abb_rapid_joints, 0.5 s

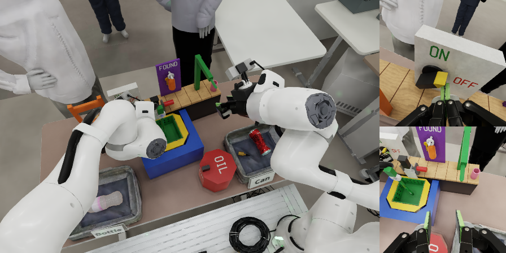R joints 41 -42 -9 -139 -23 139 28, 439 -190 391, 67 22 -71, 31 -95 0, 42. L joints -33 5 1 -117 86 141 -128, 645 126 223, 87 20 -45, 37 -87 31, 0. Camera 53 45 988, 48 -15 -86, -29 -96 0
T_ROB_R: MoveAbsJ [40.8,-42.1,-8.7,-138.6,-23.5,138.9,28.3], vmax, fine, tool0;
T_ROB_R: g_MoveTo 42.2;
T_ROB_L: MoveAbsJ [-33.2,5.2,0.8,-117.0,86.5,140.9,-127.7], vmax, fine, tool0;
T_ROB_L: g_MoveTo 0.0;

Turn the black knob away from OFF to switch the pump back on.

T_ROB_R: g_MoveTo 41.8;
T_ROB_L: MoveAbsJ [-32.8,3.7,1.0,-117.5,85.3,140.9,-125.8], vmax, fine, tool0;
T_ROB_L: g_MoveTo 0.2;
